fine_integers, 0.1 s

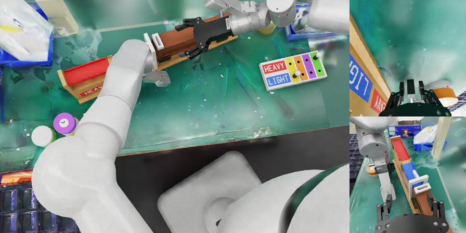R 505 -95 195, 39 82 -42, 90 -43 -1, 70. L 507 153 21, 7 37 -93, -98 17 0, 29. Camera 192 124 948, 19 -12 -97, -53 -85 0
50450,-9517,19531,-19087,-11940,-12082,6989,50700,15349,2148,-18123,21630,3593,2931

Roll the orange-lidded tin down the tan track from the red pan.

50439,-9516,19515,-19077,-11945,-12090,7060,50758,15362,2580,-18127,21622,3588,2986
